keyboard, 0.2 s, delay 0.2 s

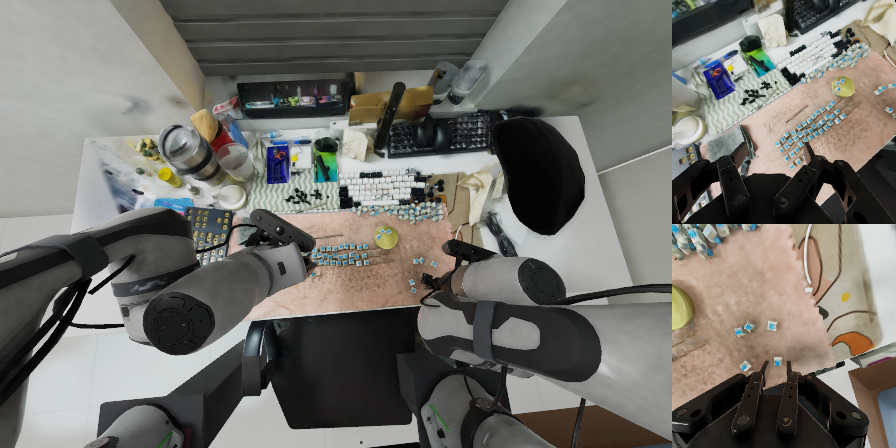R 302 689 -28, 0 100 -6, 95 -2 -32, 31. L -80 592 73, 22 91 34, 86 -1 -52, 88. Camera 714, 4 98 21, 100 -4 0

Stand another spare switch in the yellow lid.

R> x30
